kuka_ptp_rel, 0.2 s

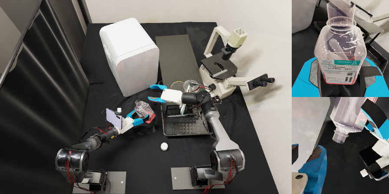R joints 4 84 -68 62 56 -143, 392 -29 262, 41 77 -49, -91 35 -21, 33. L joints -4 89 -18 53 -58 89, 339 16 124, 59 -76 -27, -62 -64 45, 79. Camera -93 9 1052, 51 -1 -86, -4 -100 -1

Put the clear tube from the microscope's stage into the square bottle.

R: PTP_REL {A1 -2.34, A2 0.01, A3 -3.15, A4 -5.71, A5 2.18, A6 0.46}
R: GRIP(33.6)
L: GRIP(38.9)
